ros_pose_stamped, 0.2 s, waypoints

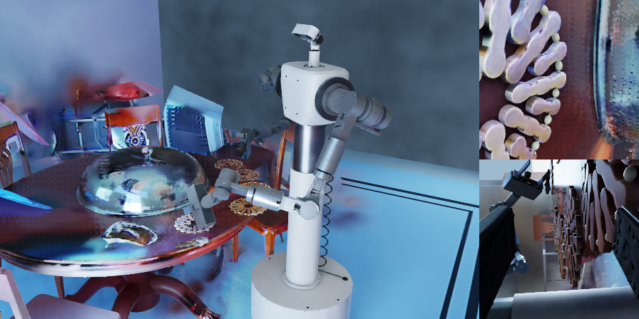R 122 -597 43, 60 79 -11, -6 -8 -99, 46. L 592 86 58, 21 -79 -58, 13 -56 82, 93. Camera 948 1676 882, -32 -88 -34, -94 34 0
right_pose: {position: {x: 0.1220, y: -0.5973, z: 0.0429}, orientation: {x: -0.705, y: 0.237, z: -0.213, w: 0.634}}
right_gripper: {position: 0.0460}
left_pose: {position: {x: 0.5922, y: 0.0856, z: 0.0579}, orientation: {x: 0.882, y: 0.106, z: 0.064, w: 0.454}}
left_gripper: {position: 0.0932}

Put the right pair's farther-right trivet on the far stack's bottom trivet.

right_pose: {position: {x: 0.1232, y: -0.5971, z: 0.0344}, orientation: {x: -0.694, y: 0.233, z: -0.218, w: 0.646}}
left_pose: {position: {x: 0.5801, y: 0.0903, z: 0.0544}, orientation: {x: 0.884, y: 0.101, z: 0.058, w: 0.452}}
left_gripper: {position: 0.0940}
